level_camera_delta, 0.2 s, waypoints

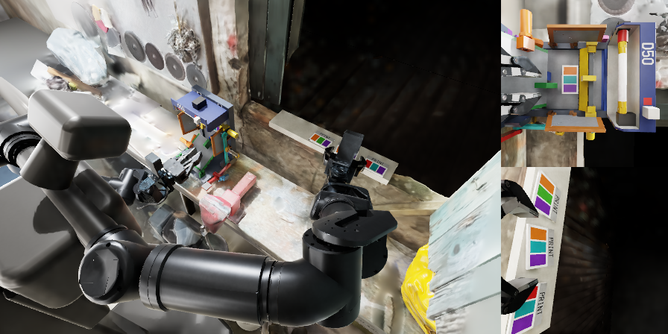R 301 631 570, 44 36 83, 88 0 -47, 83. L -198 728 663, 65 -9 76, 76 -1 -65, 23. Camera 824, 0 77 64, 100 0 0

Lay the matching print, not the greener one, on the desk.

R501502504500500500501 L500500500500500500501
